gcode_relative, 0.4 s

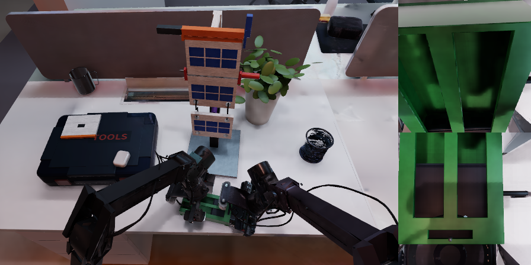R 300 -77 32, 8 48 -87, 98 -19 -2, 70. L 319 15 34, -7 -27 -96, 98 -21 -1, 78. Camera 4 -4 815, 61 6 -79, 5 -100 -3

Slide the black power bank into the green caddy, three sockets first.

T1 G91 G1 X0.0 Y0.0 Z0.0 A0.0 B0.0 C0.0 S34.5
T2 G91 G1 X0.3 Y-0.3 Z0.1 A-0.1 B-0.1 C0.0 S36.9
